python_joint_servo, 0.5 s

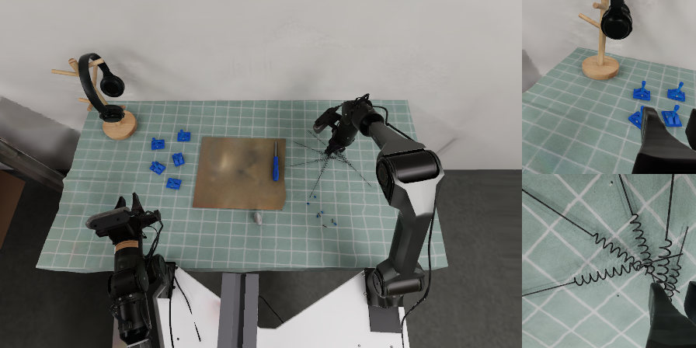R joints 12 121 -83 2 53 -37, 405 -217 71, 2 -1 -100, 72 -69 3, 18. L joints 17 1 -1 1 21 0, 169 355 206, 90 31 -31, 32 -95 -2, 26. Camera -39 16 910, 38 1 -92, 3 -100 0
right.servo_j([0.207, 2.108, -1.454, 0.044, 0.932, -0.643])
right.gripper.move(0.018)
left.servo_j([0.304, 0.014, -0.014, 0.010, 0.360, -0.007])
left.gripper.move(0.026)

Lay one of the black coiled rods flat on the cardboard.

right.servo_j([0.172, 2.108, -1.418, 0.062, 0.913, -0.714])
